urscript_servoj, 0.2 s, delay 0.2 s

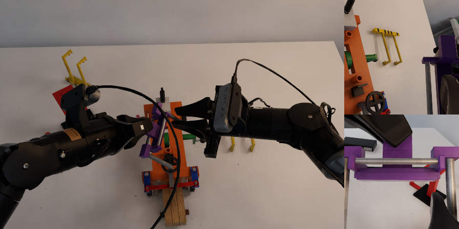R joints 18 88 -68 87 57 -107, 333 1 301, 25 93 -25, 97 -24 8, 22. L joints -27 69 -70 -37 43 -8, 298 69 334, 54 -69 -49, -23 -68 70, 10. Camera 15 26 813, 54 -2 -84, -3 -100 0
servoj([0.3136, 1.5330, -1.1898, 1.5112, 0.9863, -1.8677]) # right
rq_move(199) # right
servoj([-0.4646, 1.2028, -1.2204, -0.6413, 0.7482, -0.1460]) # left
rq_move(230) # left

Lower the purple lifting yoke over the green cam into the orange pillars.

servoj([0.2616, 1.5013, -1.1682, 1.4931, 1.0351, -1.8587]) # right
rq_move(198) # right
servoj([-0.4646, 1.2028, -1.2231, -0.6413, 0.7496, -0.1460]) # left
rq_move(255) # left
